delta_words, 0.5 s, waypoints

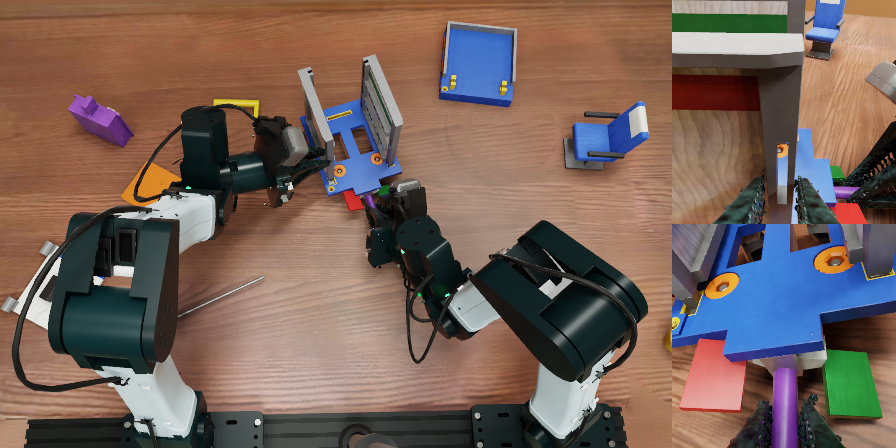R 65 871 322, -42 48 77, 91 26 33, 11. L -21 774 371, 91 26 32, 32 1 -95, 12. Camera 899, 0 95 33, 100 0 0

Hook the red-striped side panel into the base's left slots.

R right 0 close 11 L right 2 down 4 near 2 tipaway 0 close 12
